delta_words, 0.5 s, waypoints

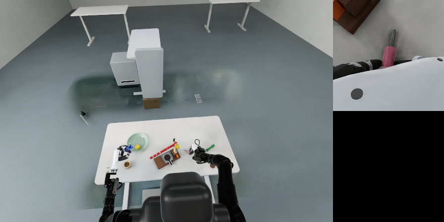R 177 1221 551, -59 80 8, 39 19 90, 15, tips -26 119 184, -32 161 205, -38 125 157, -59 130 148, -79 136 140. L -308 992 481, 82 -4 57, -53 -42 74, 26, tips 10 116 196, 12 177 203, 23 127 151, 45 133 146, 66 138 140. Camera 1238, -2 76 65, 100 2 0

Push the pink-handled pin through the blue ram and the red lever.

R right 1 up 24 away 3 tipaway 0 close 15l500500500 L right 0 tipaway 0 close 26t500500500i500500500
